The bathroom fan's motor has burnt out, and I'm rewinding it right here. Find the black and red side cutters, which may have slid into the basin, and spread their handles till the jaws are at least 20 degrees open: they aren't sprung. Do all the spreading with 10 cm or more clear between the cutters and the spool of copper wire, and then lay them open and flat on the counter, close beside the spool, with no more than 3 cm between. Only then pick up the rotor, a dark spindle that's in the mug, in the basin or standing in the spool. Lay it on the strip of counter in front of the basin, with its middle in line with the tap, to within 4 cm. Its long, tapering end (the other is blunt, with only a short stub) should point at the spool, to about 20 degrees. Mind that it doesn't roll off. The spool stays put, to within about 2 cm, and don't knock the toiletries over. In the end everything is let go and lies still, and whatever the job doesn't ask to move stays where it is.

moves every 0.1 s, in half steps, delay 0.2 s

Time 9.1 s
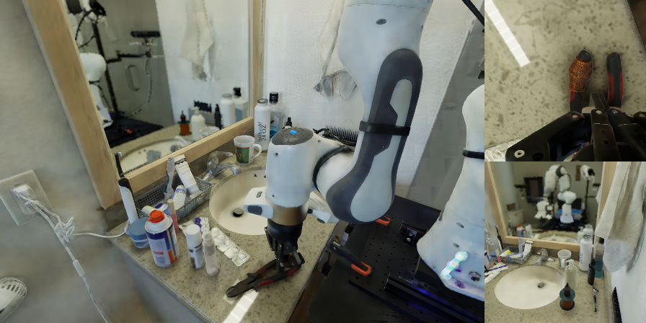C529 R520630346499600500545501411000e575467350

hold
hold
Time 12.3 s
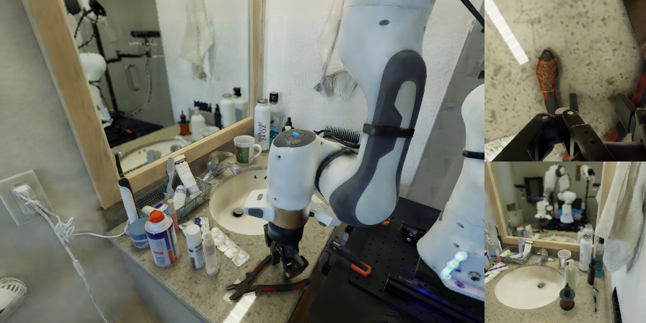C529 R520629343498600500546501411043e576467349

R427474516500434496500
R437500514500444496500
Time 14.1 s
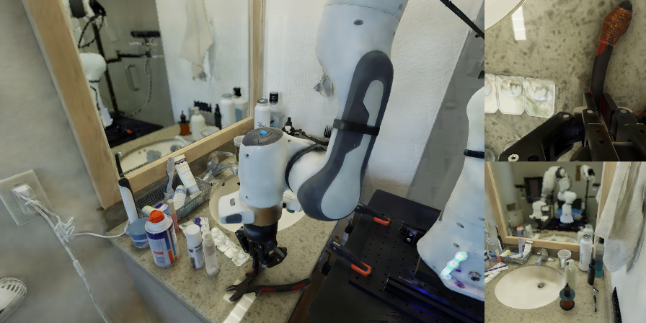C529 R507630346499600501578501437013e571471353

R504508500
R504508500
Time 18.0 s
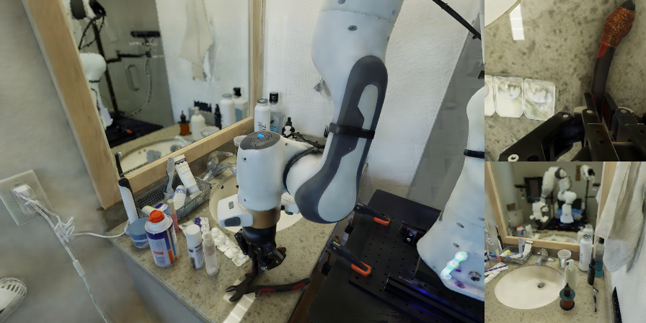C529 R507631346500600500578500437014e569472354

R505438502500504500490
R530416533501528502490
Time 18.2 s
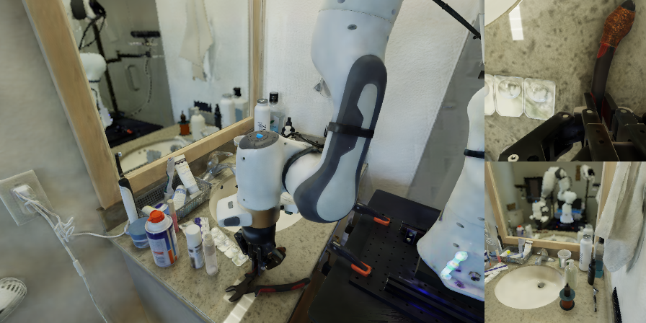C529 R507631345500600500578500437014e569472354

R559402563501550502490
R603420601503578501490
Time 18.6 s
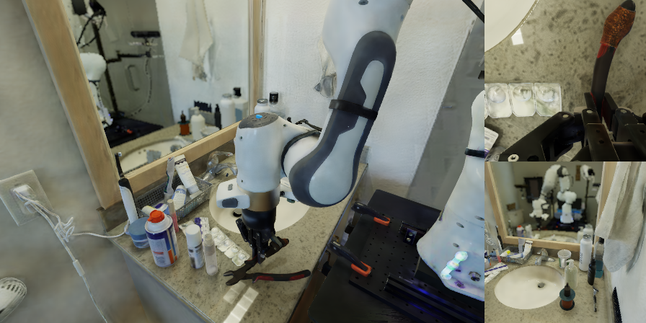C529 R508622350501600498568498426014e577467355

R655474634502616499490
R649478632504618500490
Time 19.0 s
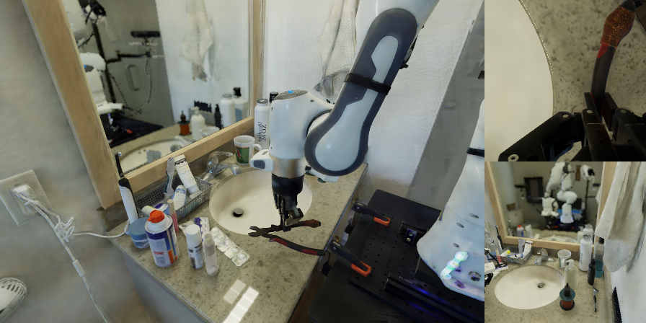C529 R528618371503600496520496402014e591460355

R638482624508620503490
R638482624508620503490
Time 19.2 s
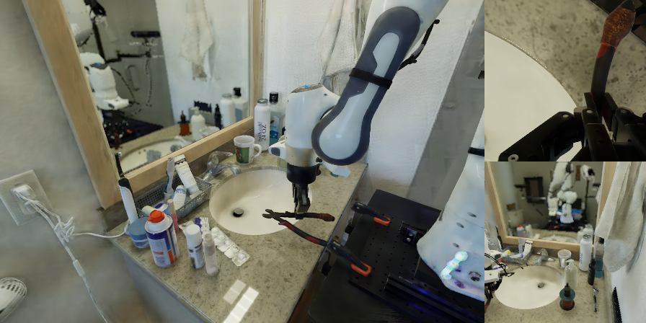C529 R539618381504600496490496401014e596459356

R637484622508622503490
R638486620507622502490
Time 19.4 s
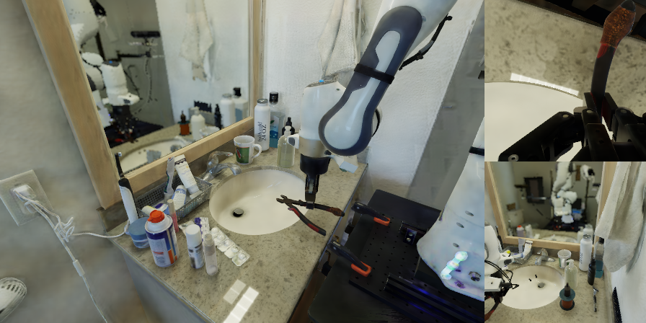C529 R550617391503600496460498408014e600458357

R638488620509620501490
R638492620509620501490
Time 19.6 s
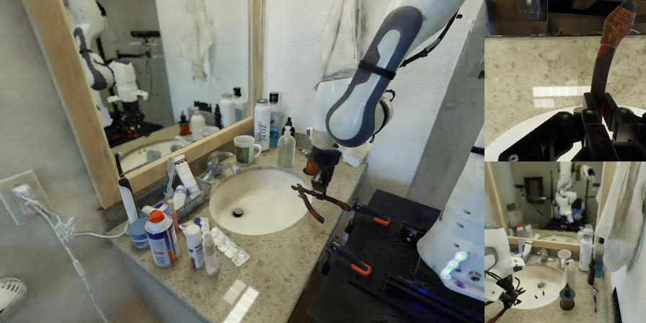C529 R560617401503600496434499425014e604457359

R639494621511618500490
R632494622510616498490
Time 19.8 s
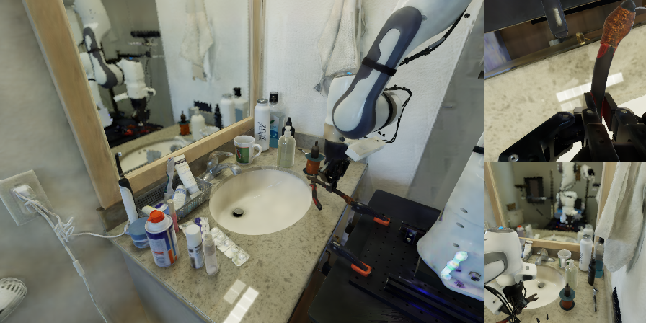C529 R571616411502600496414499449014e607457361

R629498623508612499490
R608508614507598497490
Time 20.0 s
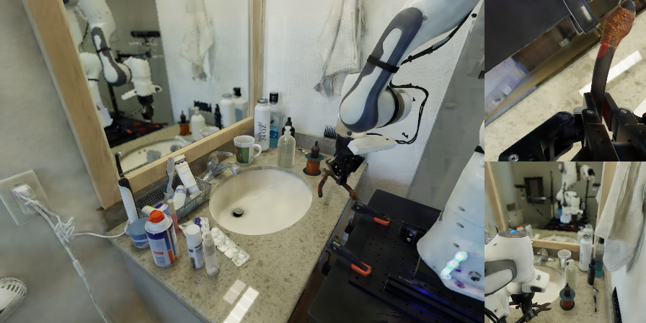C529 R582616419501600497403500477014e610457363

R592520606506586498490
R550544588503562497490
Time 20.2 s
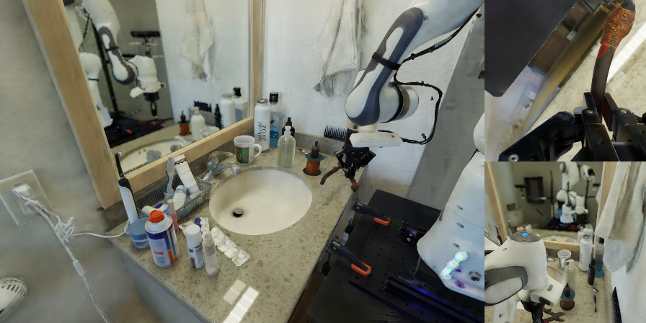C529 R592615428500600498400500505014e612457365

R517564575501540497490
R495570558501522497490
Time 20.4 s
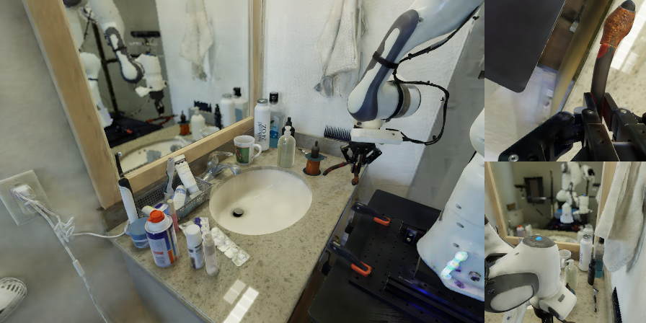C529 R600616437499600499404500529014e611459370

R488568546503512497490
R492556535503506497490
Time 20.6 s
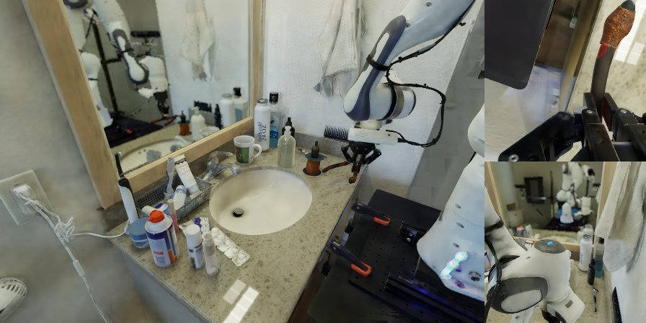C529 R600619440499600499406500534014e609461374

R498544529503504497490
R505528524
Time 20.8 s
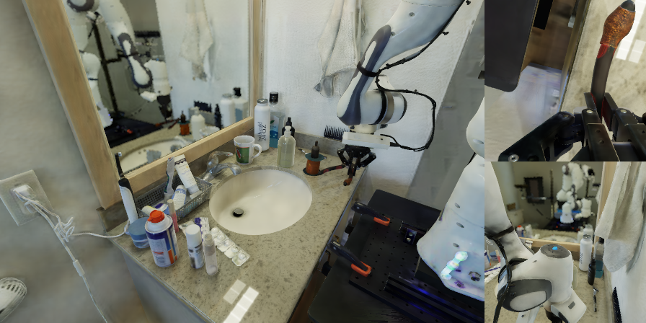C529 R598625442500600498407501537014e605465381

R506514519506502500490
R507506517506502500490
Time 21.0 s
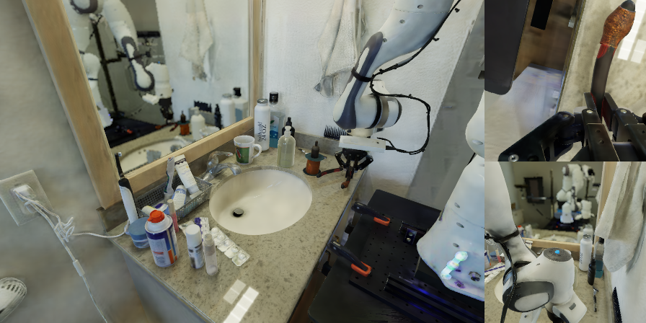C529 R598627443500600497407501537014e604466383

R507502512506500500490
R506502510
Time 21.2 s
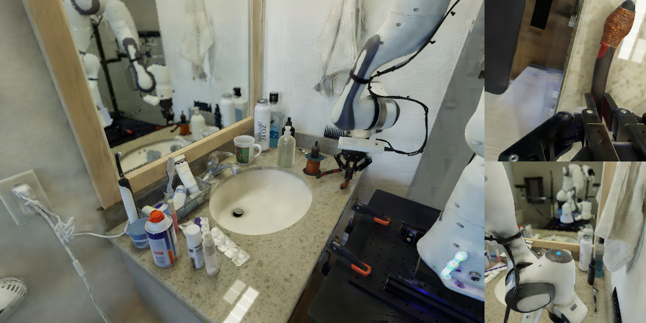C529 R598628444500600497407501538014e604467384

R506502510
R505502507
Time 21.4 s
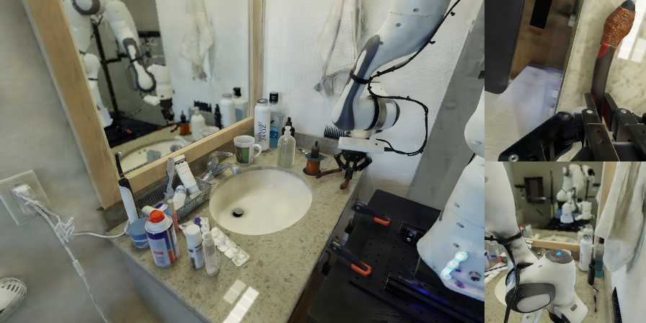C529 R598628444500600498407501538014e604467385

R505502502
hold
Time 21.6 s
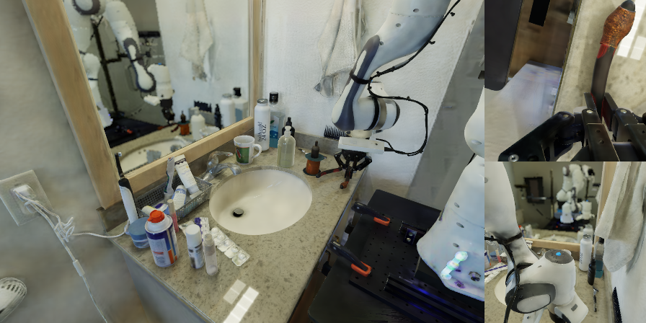C529 R599628445500600499407501538014e604467385

hold
hold
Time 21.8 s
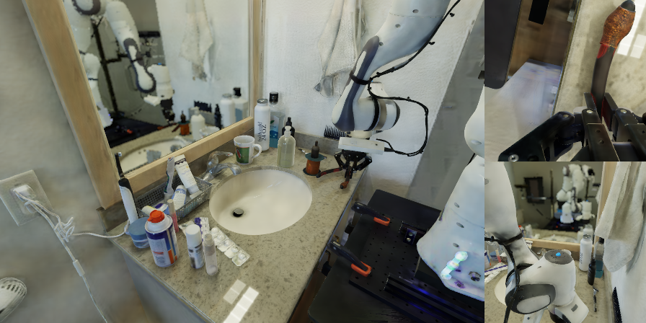C529 R599628445501600500407501538014e604467385

hold
hold
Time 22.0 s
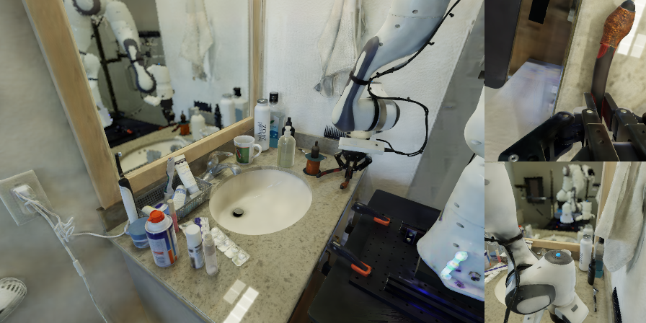C529 R599628445501600500407501538014e604467385

R501504497
R499508498
R499512498
R499514498
R500512500
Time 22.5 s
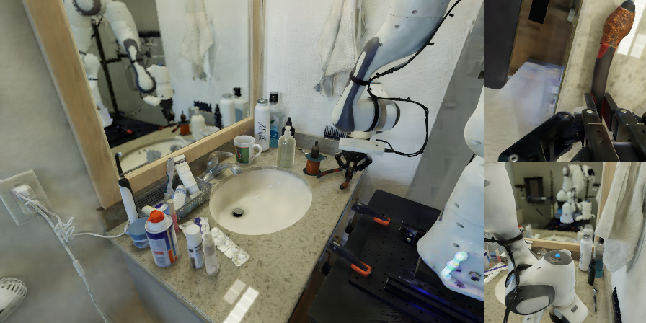C529 R599629445501600500407500538014e604468386

R500508500
R499504503500500500516
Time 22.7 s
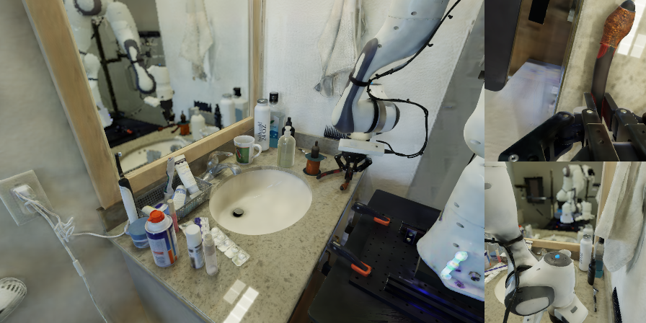C529 R599629445501600500407501538014e603468386

R499500503500500500516
R497500503500500500516
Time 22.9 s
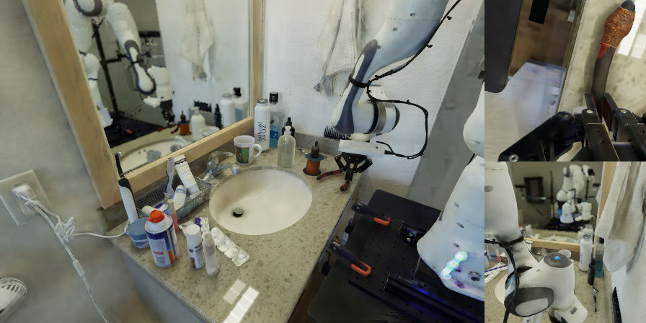C529 R599630445501600500407501538014e603468387

R499500503500500500508
hold
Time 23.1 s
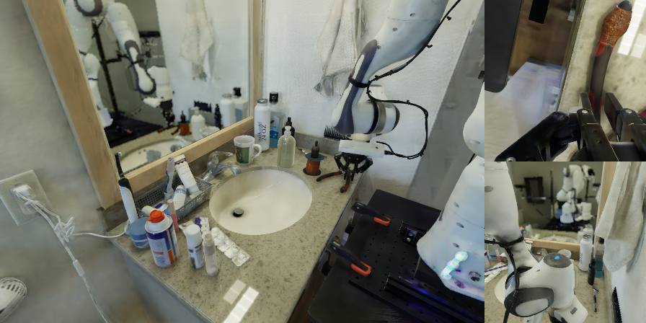C529 R599630445501600500407501538030e603469387

hold
hold
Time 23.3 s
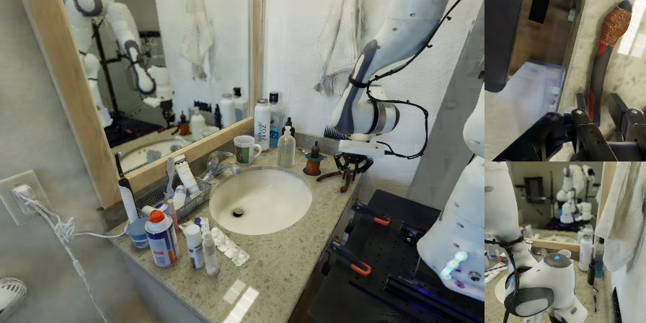C529 R599630445501600501407500538030e603468386

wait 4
R499478498
R499454498
R481412495500504494500
R461376488501508487500
R416362478510518472511
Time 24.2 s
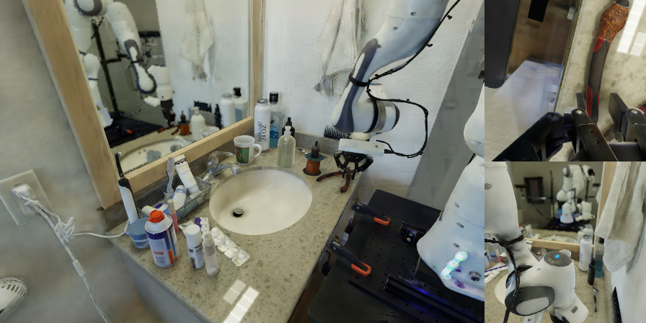C529 R599628446501600501407501538030e603467385

R390374466516524465511
R405406462517522467509e528464414
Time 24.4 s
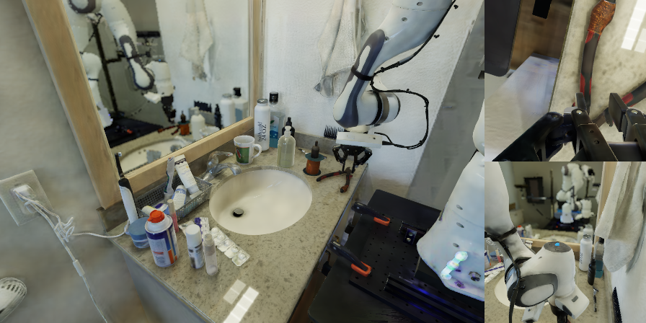C529 R597620448506600502408505539031e603464379

R416428478532522466507e515478440
R442448495536518471507
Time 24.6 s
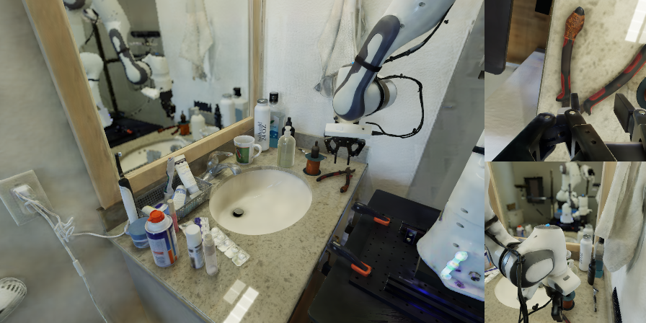C529 R588612446512599504410509542041e605460371

R446454515546518471506
R467464520538516476500
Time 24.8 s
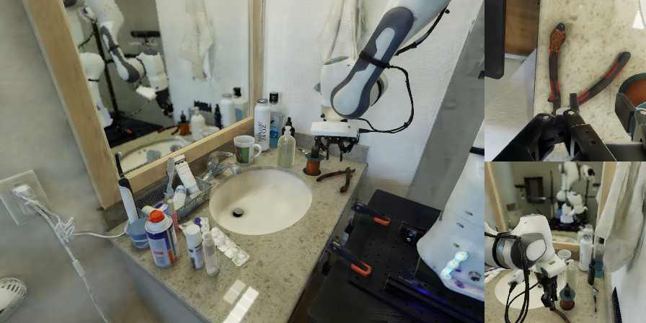C529 R580607444521597511413513547045e605459367

R458464536552514475505
R470472533542510481505
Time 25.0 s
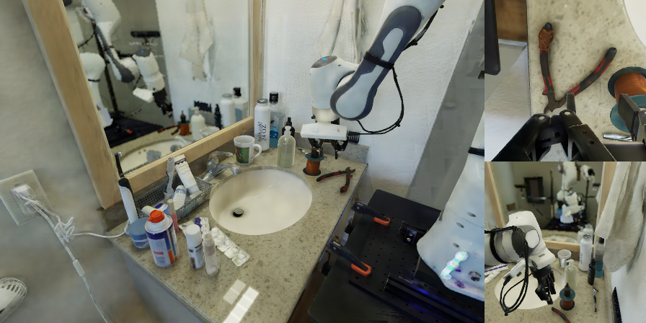C529 R576604444527594520415514551048e604458365

R458472545558508477500
R460484557562508473500
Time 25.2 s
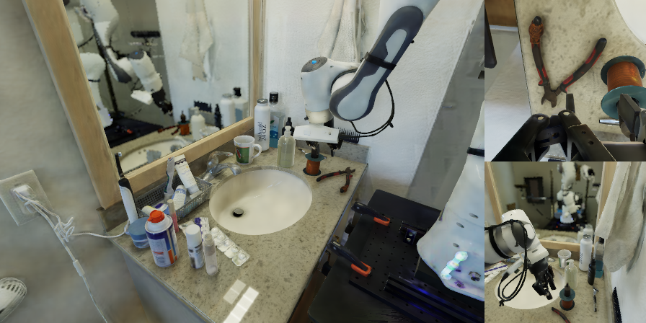C529 R572601446533589531418511556053e602459364

R460494568569508473500
R471508563556508478500
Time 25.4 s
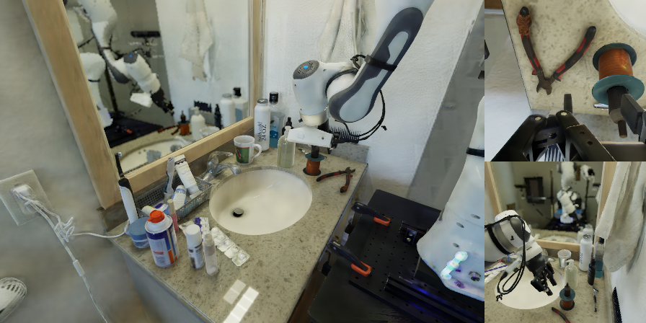C529 R570600448537584539419509558053e600459364

R484516558543506483500
R495512547527504487500
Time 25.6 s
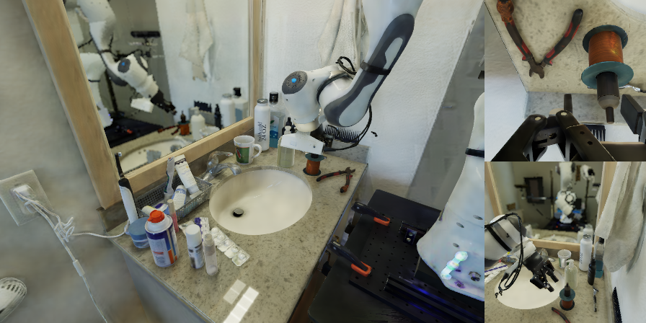C529 R567599451543575550421505561053e594461364

R501502536518500491500
R500494526513498495500
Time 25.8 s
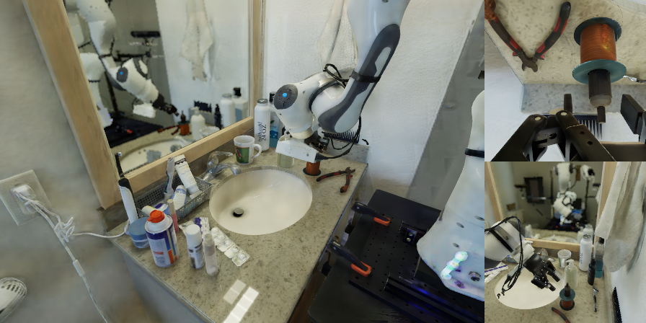C529 R566602454548568555422503563053e587464366

R499488520512498497500
R501486514510498498500
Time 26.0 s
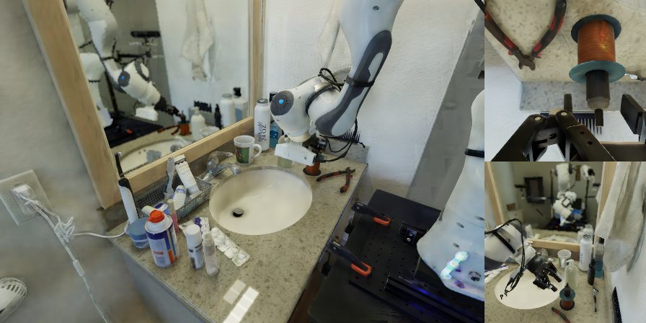C529 R566602455548567556423503563053e585465366

R501488514509498496500
R502490510506498498500
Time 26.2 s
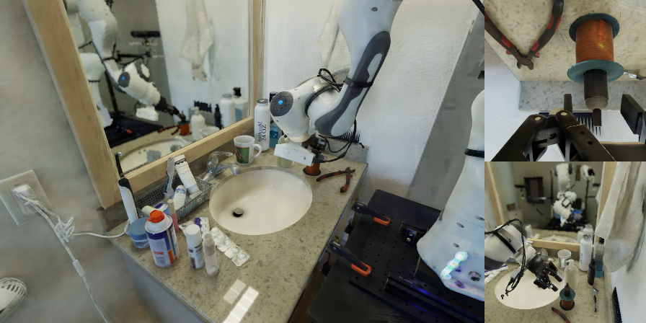C529 R565602456548566557423502563053e585465366

R500494506
R501498504
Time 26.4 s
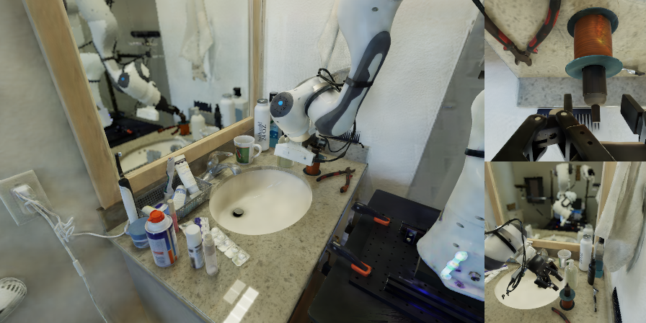C529 R566601457549565558422501563053e585465366

hold
hold
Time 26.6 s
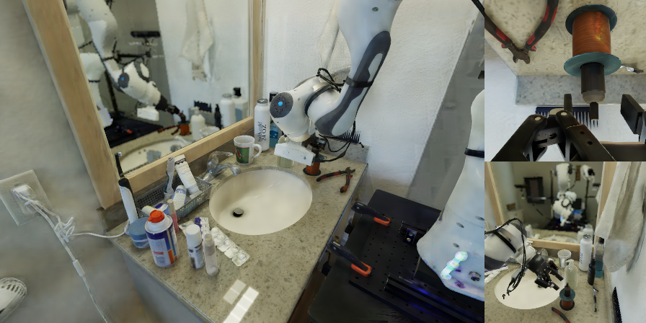C529 R565601457549564559422501563053e585465366

hold
hold
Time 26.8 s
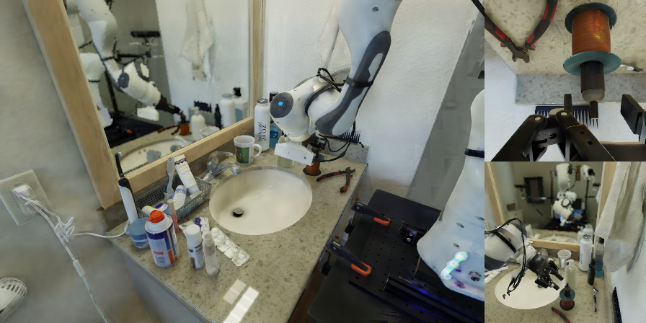C529 R566601458549564559422501563053e585465366

hold
R506520510
R513540523
R516550530
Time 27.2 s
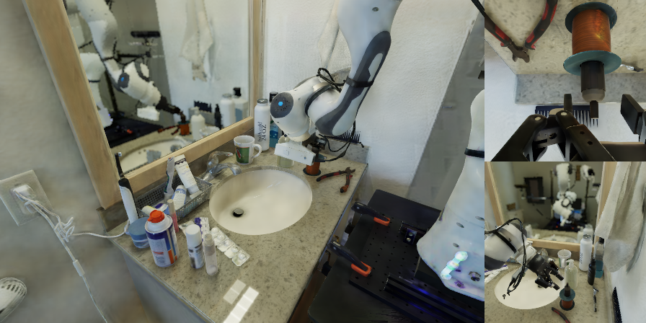C529 R566601458549564559422501563053e584465366

R516556535
R514550535
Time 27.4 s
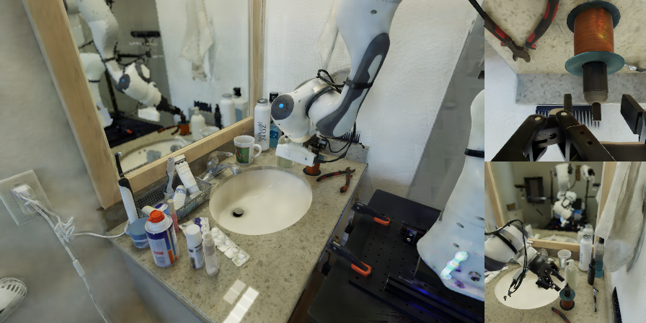C529 R568603459550563560422501563053e582467367

R513544533
R505530524
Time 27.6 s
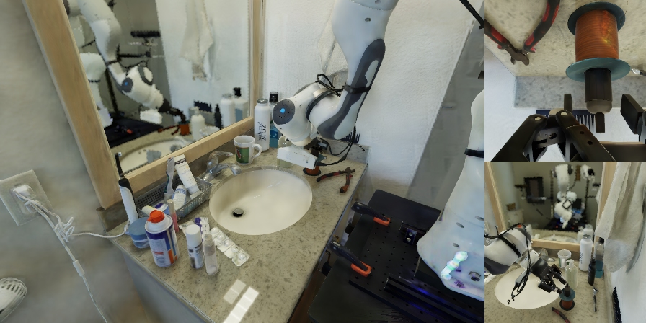C529 R569606461550563560422502563053e580469369

R500520515
R495512509
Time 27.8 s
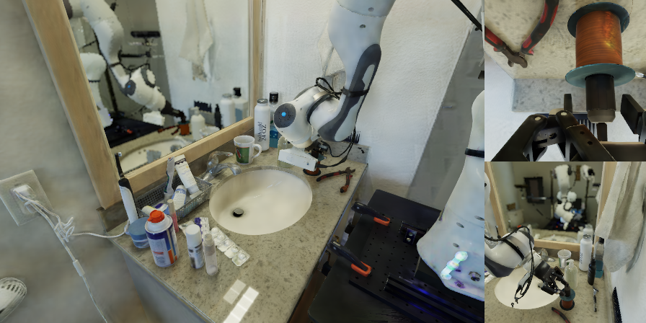C529 R571608463550562560422502563053e578470370

R493510505
R495508504
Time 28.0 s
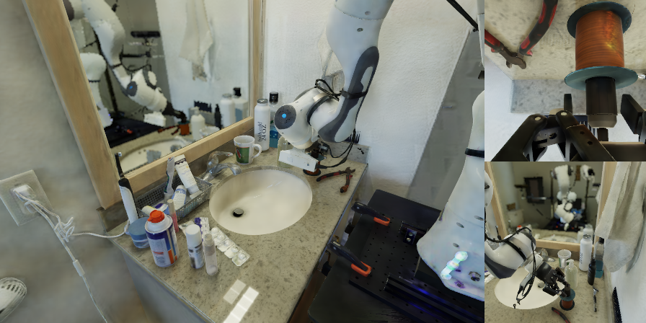C529 R571609464550562560422502563053e577471371

R497508503
R499506503
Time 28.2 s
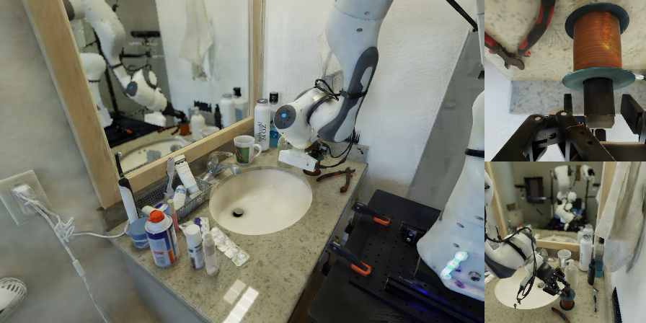C529 R570610464550563560422502563053e577471371

R500504500
hold
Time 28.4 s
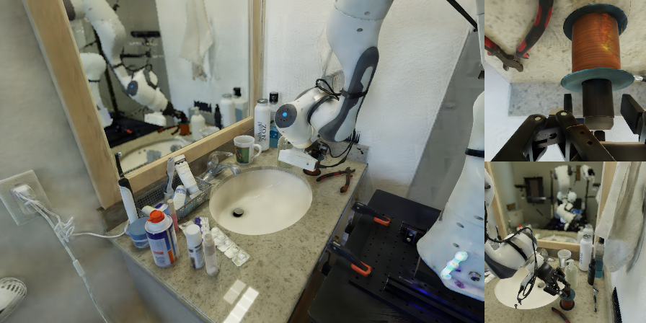C529 R571610465549564559422501563053e578471372

R497502497
R497500497
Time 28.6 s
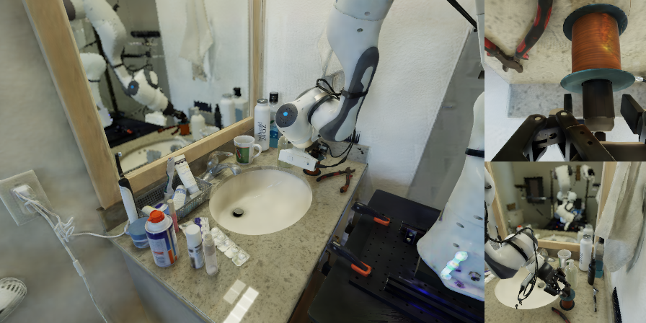C529 R571610465549564559422501563053e578471372

hold
hold
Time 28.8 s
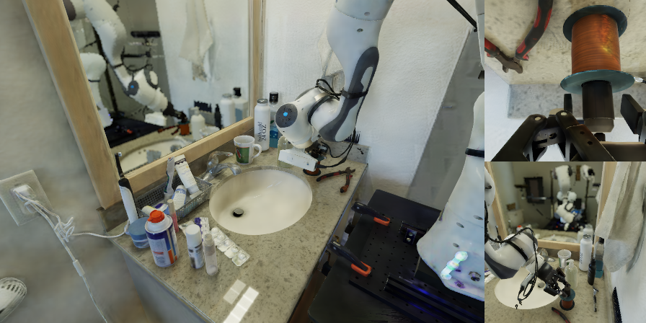C529 R570610464548564559422501563053e578472372

hold
hold
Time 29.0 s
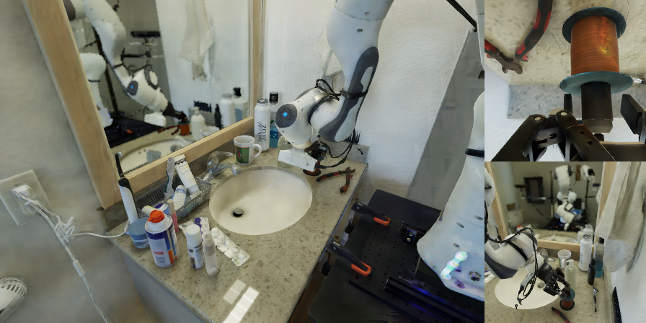C529 R570611464548564559422501563053e578472372

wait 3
R502498499502500499460
R502498499502500499460
R502498499502500499460
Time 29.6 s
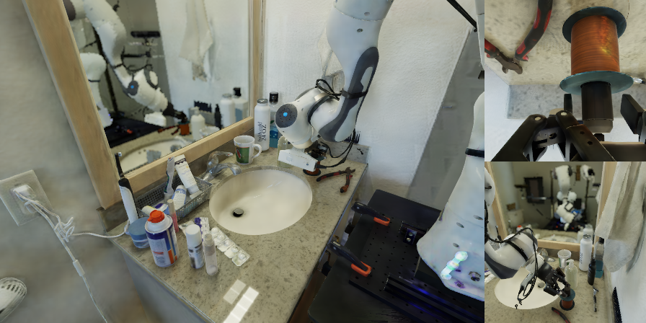C529 R570611464548564559422501563050e578472372

R502498499502500499460
R502498499502500499468
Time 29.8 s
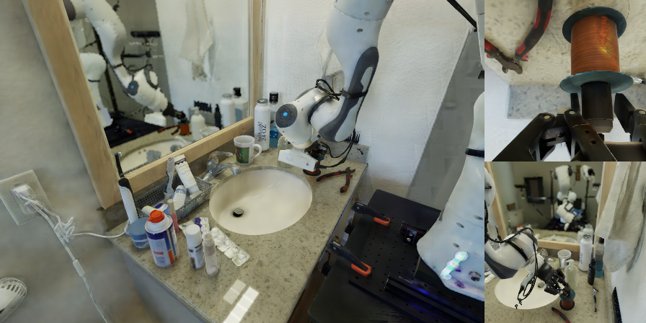C529 R570611464548564559422501563036e578472372

R502500499502500499469
R502500499502500499469
